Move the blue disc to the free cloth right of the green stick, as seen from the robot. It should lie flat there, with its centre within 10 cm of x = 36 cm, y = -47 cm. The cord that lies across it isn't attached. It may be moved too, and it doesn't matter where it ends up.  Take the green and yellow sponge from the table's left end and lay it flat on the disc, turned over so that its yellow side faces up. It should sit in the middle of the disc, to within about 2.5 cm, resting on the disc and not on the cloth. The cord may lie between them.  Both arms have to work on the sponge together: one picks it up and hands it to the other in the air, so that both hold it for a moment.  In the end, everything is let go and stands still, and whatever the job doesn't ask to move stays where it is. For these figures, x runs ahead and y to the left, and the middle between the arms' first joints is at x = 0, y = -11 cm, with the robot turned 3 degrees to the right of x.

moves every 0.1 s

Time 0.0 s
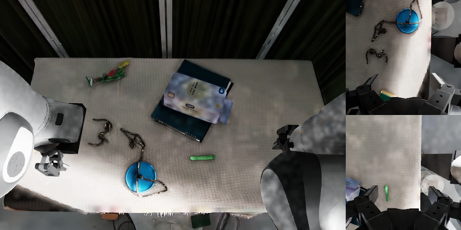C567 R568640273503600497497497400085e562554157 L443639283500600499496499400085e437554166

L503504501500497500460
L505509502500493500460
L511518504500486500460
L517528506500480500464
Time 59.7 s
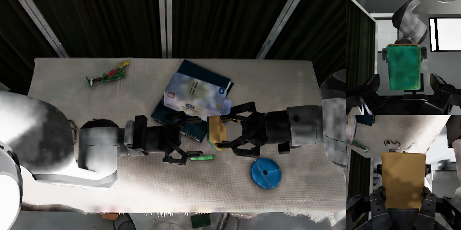C567 R534641295408539504496499400053e554547203 L524648295594466497497501400085e435563252

R534518490501498482490 L446507500
R531522490501497480490 L447502498
R529524488500497479490 L448497496
R530527487500497478490 L448493496
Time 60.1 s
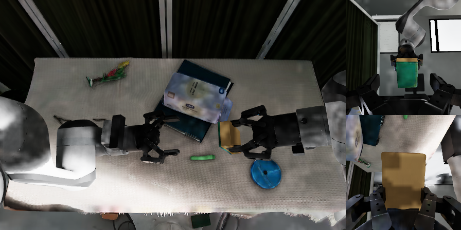C567 R542647293415553503496500400053e553547202 L509649296594465498499501400085e429563251

R530530485500498477490 L448489496
R529529485499498478490 L452487495
R531532483499498476490e482502487 L459486495
R534534483499498474490 L466487495498501503500
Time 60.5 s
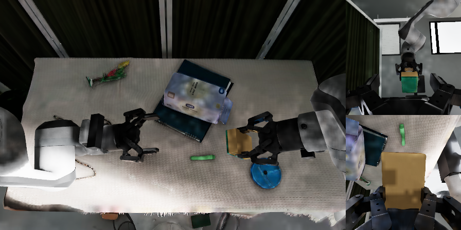C567 R551656291427569503496500400053e550547200 L496647297593464499500501400085e425562249

R528527485499498479490 L476489494498502503500
R527527485499498478490 L485492493498502503500
R529529485498498476490 L492495492498502502500
R525525486498498479490 L495497492498502502500
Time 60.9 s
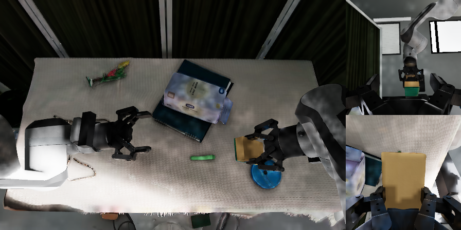C567 R559665289442581503496501400053e547548199 L492645297594465499499502400085e424561247

R527526485498499478490 L495497492498502502500
R531528485498499476490 L495498492498501502500
R528523487498499479490 L495497493498501502500
R531525486498499478490 L495497493498501502500
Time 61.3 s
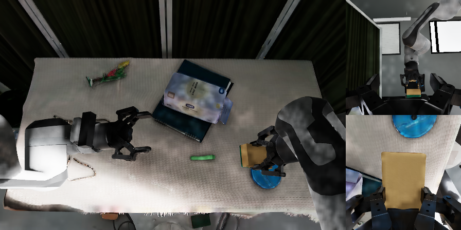C567 R566674286458591502497501400053e544548199 L492645297594465499499502400085e424561247

R534527486498499476490 L495497493498501502500
R530523488498499479490 L495497493498501502500
R531525487498499478490 L495497493498501502500
R533527487498499477490 L495497494
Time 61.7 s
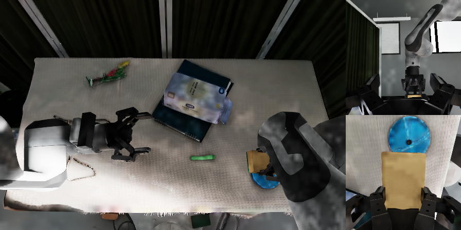C567 R574682283477597502497501400053e542549200 L492645296594465498499501400085e424561246

R529522489499499480490 L496498495
R524525490498499484490 L497499497
R519526493498499488490
R515527497499499490490
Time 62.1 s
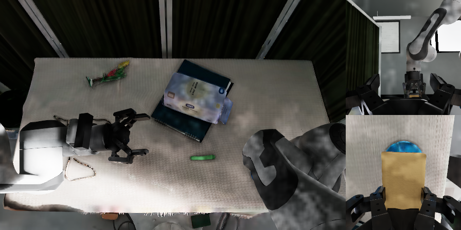C567 R581688280493600501497501400053e541549202 L491644295594467499499500400085e425559244

R510527499499499493490 L501502501
R505524501500499496490 L501502501
R501521503 L501502501
R499517504 L501502501
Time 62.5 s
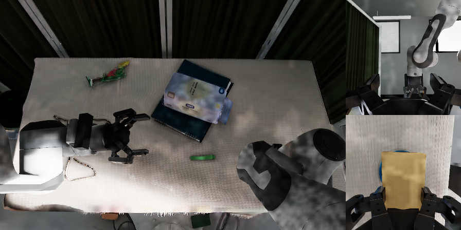C567 R585695279502600500497500400053e546549208 L491644295594467499499500400085e425559244

R497515505 L501502501
R496514505 L501502501
R495513504 L501502501
R494513504 L501502501
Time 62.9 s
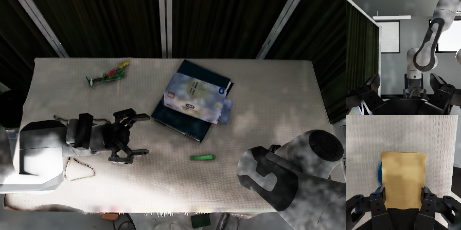C567 R585698279503600499497499400053e553548212 L491644295594467499499500400085e425559244

R494510504501499503490e540498507 L501502501
R494507504501499503490e533499505 L501502501
R493505504501499504490 L501502501
R494503503501499503490 L501502501
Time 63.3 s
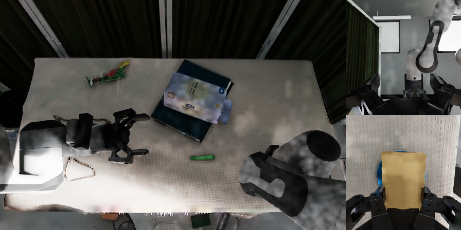C567 R585700279503600499497499400053e558548213 L491644295594467499499500400085e425559244

R496502503 L501502501
R496502503 L501502501
R497502503 L501502501
R497502503 L501502501
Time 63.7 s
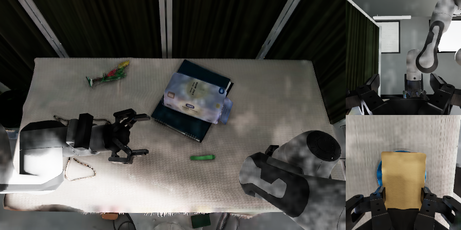C567 R585700279502600499497499400053e559548213 L491644295594466499499500400085e425559244

R496502503 L501501502
R495502503 L501501502
R495502503
R495502503
R495502503 L500500502
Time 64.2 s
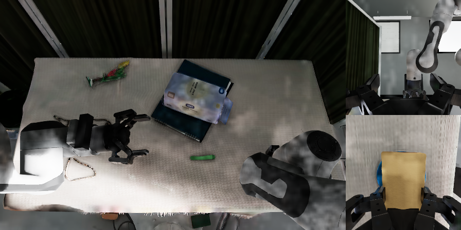C567 R585700279503600499497499400053e560548213 L491644295594466499499499400085e424559245

R495502503 L500500502
R495502503
R496501502
R498501501
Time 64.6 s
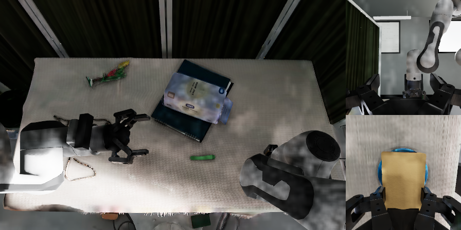C567 R583700280501600500498500400053e562548213 L491644295594466499499500400085e424559245

hold
hold
R502499500
R502499500
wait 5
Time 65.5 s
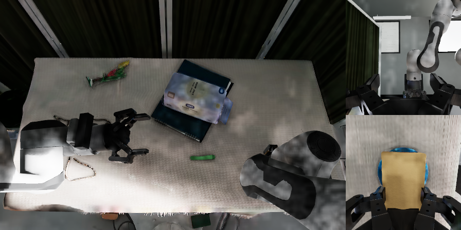C567 R583700280500600500497500400053e563548213 L491644295594466499498500400085e424560245

hold
hold
hold
hold
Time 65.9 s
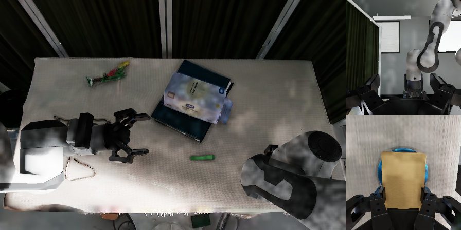C567 R584700280500600500497500400053e563548213 L491644295594466499498500400085e424560245

hold
hold
hold
hold
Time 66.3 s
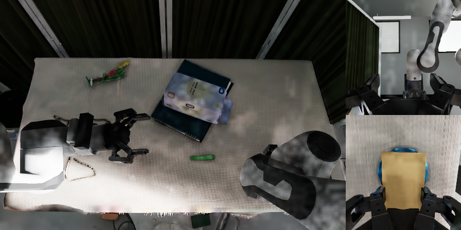C567 R583700280500600500498500400053e563548213 L491644295594466499498500400085e424560245

hold
R501503501
R502505501
R501507502
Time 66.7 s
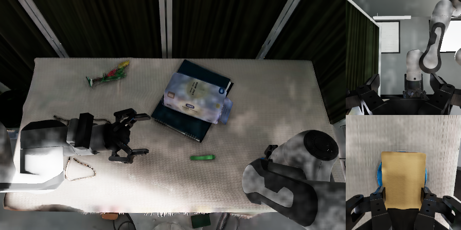C567 R586701279505600499500499400053e565548213 L491644295594466499498500400085e424560245

R496509504501503504490
R492511506502503506490
R489510507502502507490
R488510507501502506490
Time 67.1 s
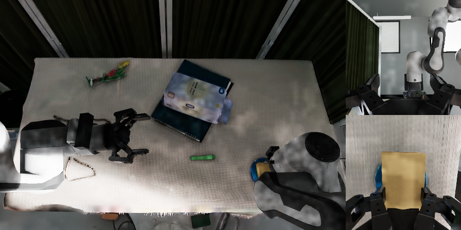C567 R587703279504600499499499400053e575549213 L491644295594466499498500400085e424560245

R489509507501502504490
R491509507501502502490
R493509507
R493510506501502502490
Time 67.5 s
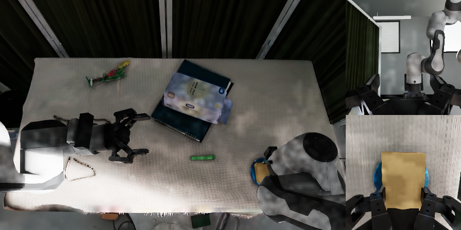C567 R586705279503600499499499400053e581550215 L491644295594466499498500400085e424560245

R493510506502502503490
R493511506502502503490
R493511506502502503490
R493512506501502503490
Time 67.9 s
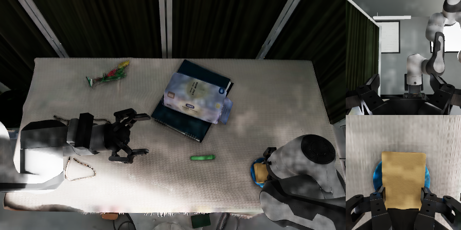C567 R586706279503600500500500400053e583551216 L491644295594466499498500400085e424560245

R500500500500500500490
hold
hold
hold
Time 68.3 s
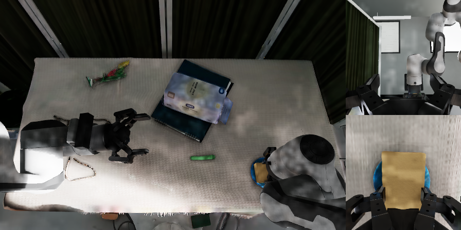C567 R586706279504600500500500400053e583551216 L491644295594466499498500400085e424560245

hold
Re498500500
Re498500501
R498501499500500500533
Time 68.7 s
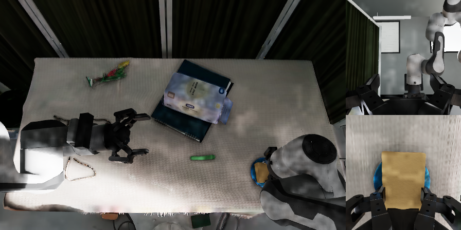C567 R586706279503600500499500400053e583551216 L491644295594466499498500400085e424560245

R498501498500500499533
R498501498500500499533
R498501499500500499524
R498500499500500499511
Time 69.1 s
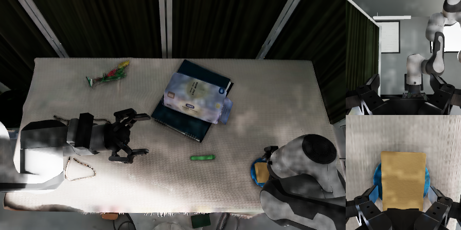C567 R586706279503600500500500400085e583551216 L491644295594466499498500400085e424560245

R498500499
R498500499
R498500499
R498500499
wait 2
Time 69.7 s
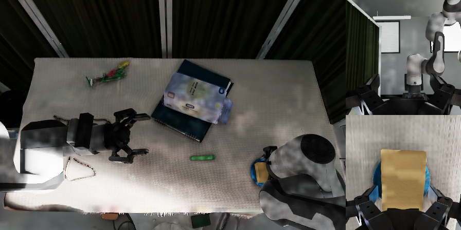C567 R586706279503600499500499400085e582551216 L491644295594466499498500400085e424560245

hold
R501490499
R501481500
R503462499
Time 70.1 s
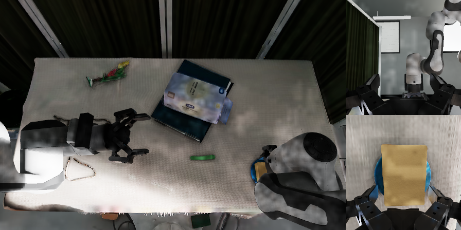C567 R584706280500600499497499400085e581551216 L491644295594466499498500400085e424560245

R508447496500497495500
R511435493500497493500e370494443
R509423495500496493500e373502431
R504424500502496493500e393507431
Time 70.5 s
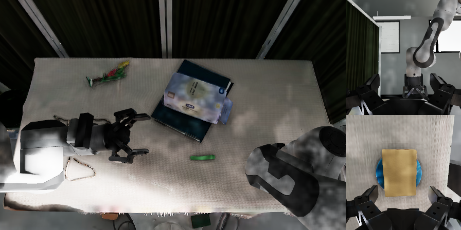C567 R585693278499600497497497400085e555548207 L491644295594466499498500400085e424560245

R503433504503496494500
R503458502503497495500
R504482497
R504498496
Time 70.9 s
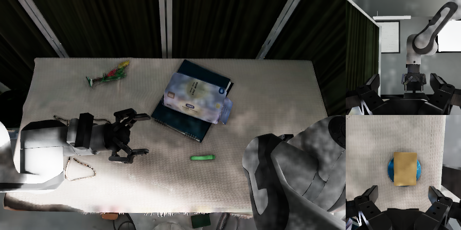C567 R585677280506600501498502400085e536550192 L491644295594466499498500400085e424560245

R503506495498499503500
R502507495498499503500
R501506497498498503500
R501505498498498503500
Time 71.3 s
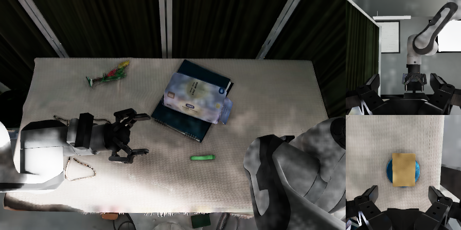C567 R586678279506600501498501400085e536551192 L491644295594466499498500400085e424560245

R500505498498498502500
R500505498498498502500
R500505498498498502500
R500505498498498502500
R500505498498498502500
R500505499498498502500
R501505499
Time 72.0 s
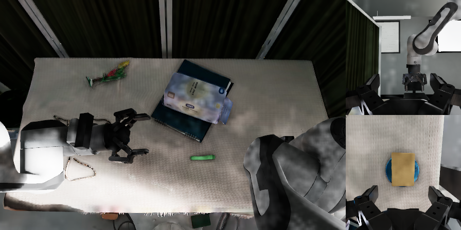C567 R586678279505600500499501400085e536550192 L491644295594466498498500400085e424560245

R501504500
R502504500
R502504500
R502504501
R502504501
R502504501
R502504501
R501504501
R501503501
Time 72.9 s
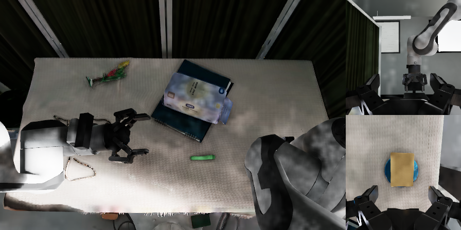C567 R586678279505600500500500400085e536550192 L491644295594466498498500400085e424560245

R500502502
R500501503
R500500503
R500500503
R500500504
R500500504
R500500504
R500500504
R500500504
R500500504
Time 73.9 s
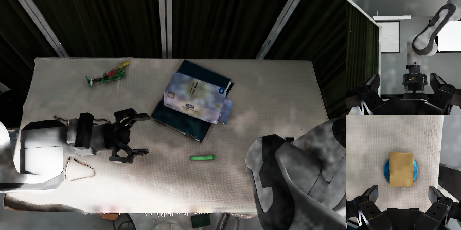C567 R586679278504600499500499400085e537550193 L491644295594466498498500400085e424560245

R500500503
R500500502
hold
hold
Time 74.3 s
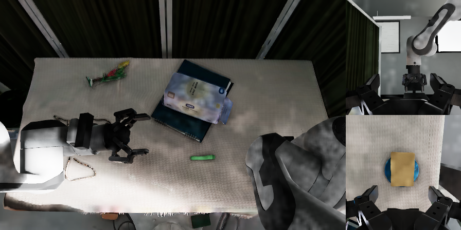C567 R586679279504600499500499400085e537550194 L491644295594466498498500400085e424560245

hold
hold
hold
hold
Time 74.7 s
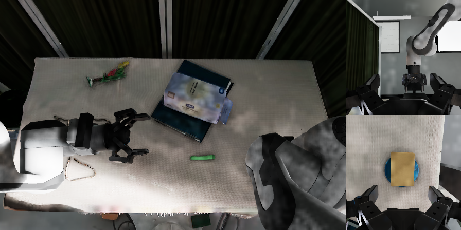C567 R586679279504600499500499400085e537550194 L491644295594466498498500400085e424560245

done
